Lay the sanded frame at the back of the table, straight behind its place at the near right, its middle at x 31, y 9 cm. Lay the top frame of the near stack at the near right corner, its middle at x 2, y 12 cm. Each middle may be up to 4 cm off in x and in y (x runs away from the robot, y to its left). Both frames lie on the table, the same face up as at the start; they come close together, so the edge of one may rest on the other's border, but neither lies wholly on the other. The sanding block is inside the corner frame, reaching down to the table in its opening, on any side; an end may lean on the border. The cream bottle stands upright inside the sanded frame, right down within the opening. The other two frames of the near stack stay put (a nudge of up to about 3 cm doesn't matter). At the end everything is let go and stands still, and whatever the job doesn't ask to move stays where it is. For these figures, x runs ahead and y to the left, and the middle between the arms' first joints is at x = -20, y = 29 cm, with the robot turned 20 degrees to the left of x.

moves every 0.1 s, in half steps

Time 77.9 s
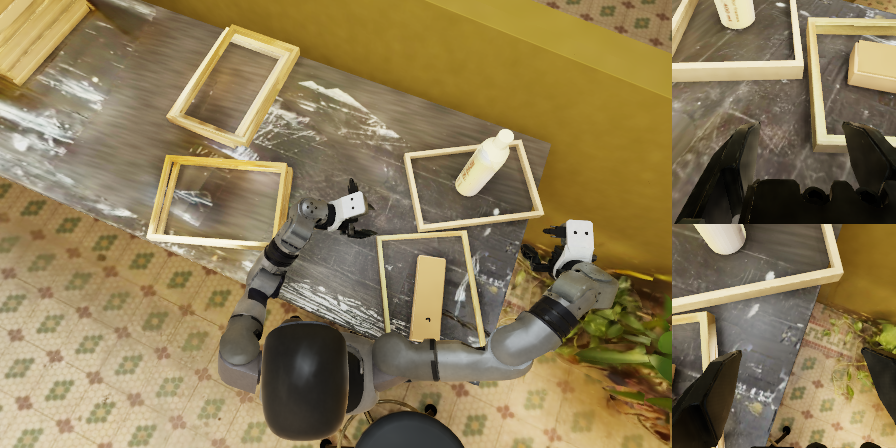C572 R605697304501581559600501497080e567661251 L517710321586550506508499400064e457702285

R508510488494502498500 L382436525500504473528
R506512487492502499500 L386438526500504473509
R506512489492502499500 L406448524501504477500
R506512487492502498500 L424460519500502481500
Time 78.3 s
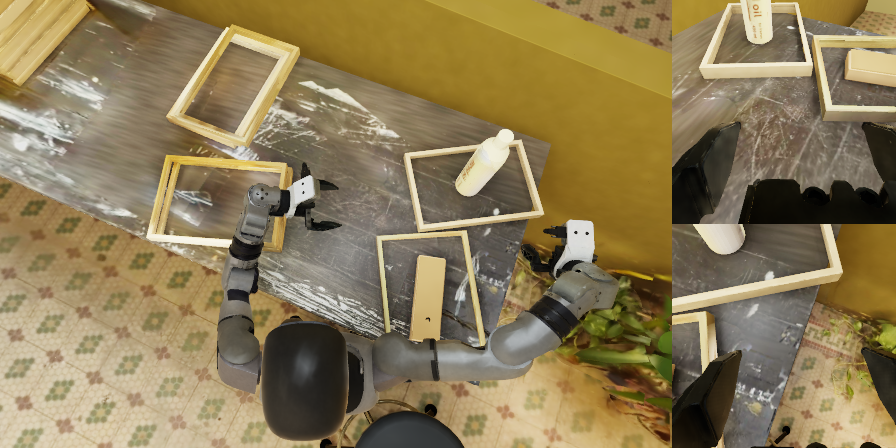C572 R605697304501581559600501496080e567661251 L500702326591540506507499400081e445700285

R506512489494502498500 L448472512499502485500
R506512489494502498500 L461476510500502487500e465480497
R506512489494502498500 L479484506501500492500e473484498
R506512489492502498500 L491490501
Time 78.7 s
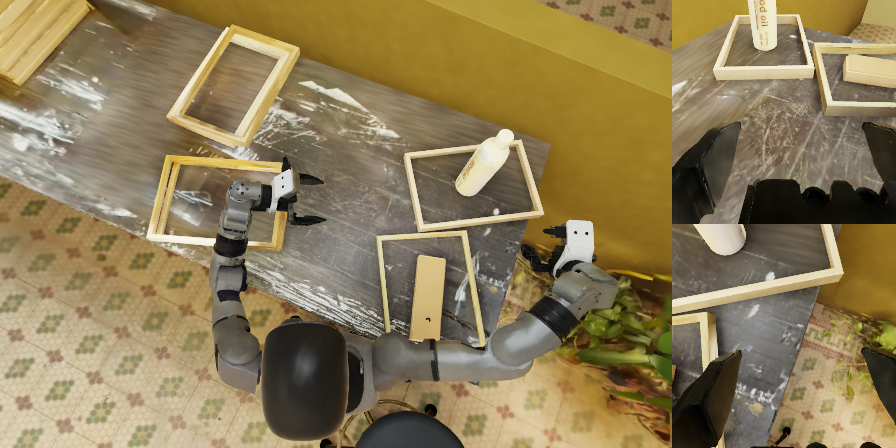C572 R605697304501581559600502496080e567661251 L492699328594535505506499400081e440698284

R506512489492502498500 L503494499
R508512488492502498500 L499494502
R506512489492502498500 L497496501
R506510489492502498500 L497496503
R506510489492502498500 L497494503
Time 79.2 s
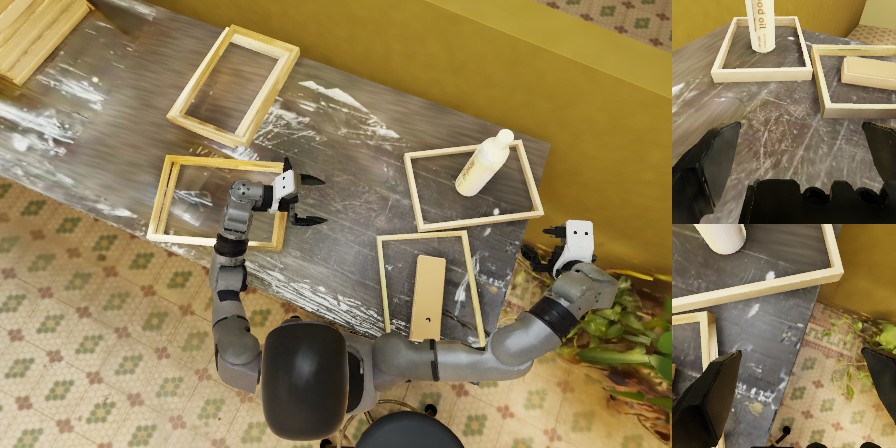C572 R605697304501581559600501496080e567661251 L492699328594534505505499400081e440698284

R506510489494502498500 L497496501
R506510489494502500500 L497496501
R506510489494502500500 L497496501
R508510488494502498500 L497496501
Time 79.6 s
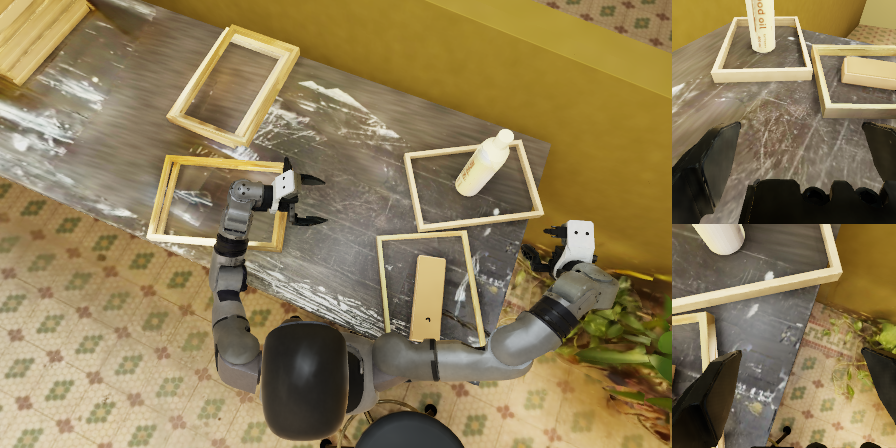C572 R605697304501581559600502496080e567661251 L492698328594534505505499400081e440698284

R506512489492500498500 L497496501
R505512491492500498500 L497496501
R506512489492502498500 L497496501
R506512489494502498500 L497498501
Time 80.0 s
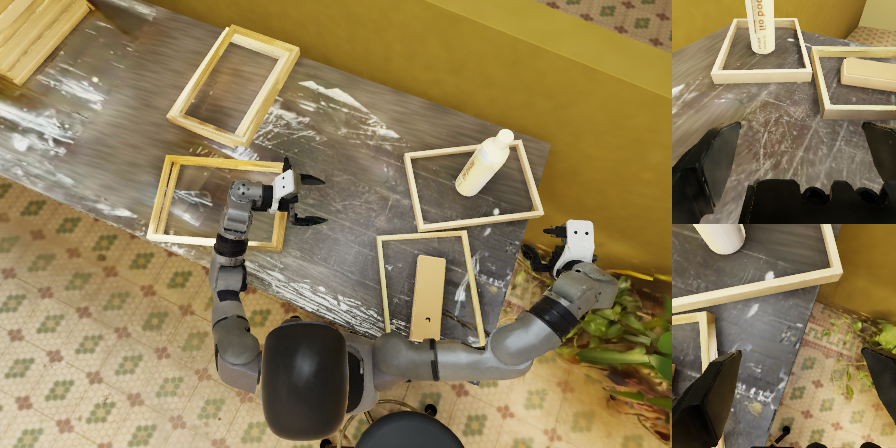C572 R605697304501581559600501496080e567661251 L492698327594533505505498400081e440698284

R506512489494502498500 L497498503
R506512489494502498500 L497498503
R508512488492502498500 L497498503
R506512487492502498500 L497498501
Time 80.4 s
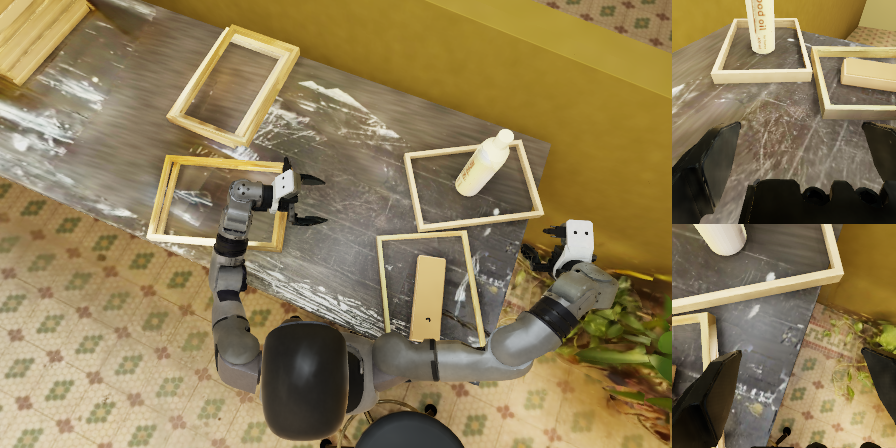C572 R605697304501581559600502497080e567661251 L492698328594533505506498400081e440698284

R508512488492502498500
R506512489492502498500
R508512488492502498500
R506512487492502498500
R506510487492502498500
R506512487492502498500
R508512488494502498500
R506510489494502500500
R506510489494502498500
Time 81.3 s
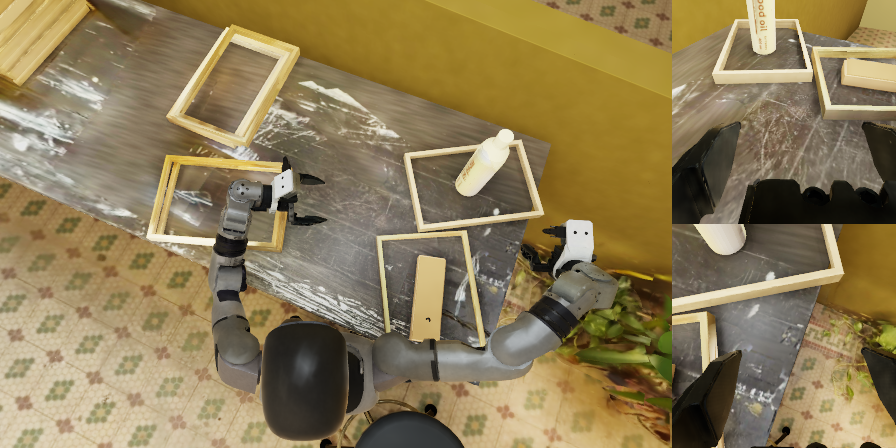C572 R605697304501581559600501496080e567661251 L492698328594533505506499400081e440698284

R508512488492502498500
R506512489492502498500
R506512487492502498500
R508510488492502498500
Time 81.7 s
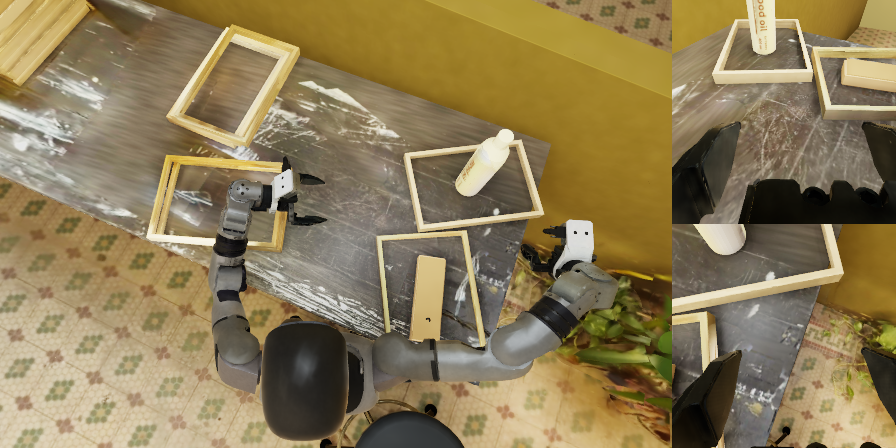C572 R605697304501581559600501497080e567661251 L492698328594533505506499400081e440698284

done
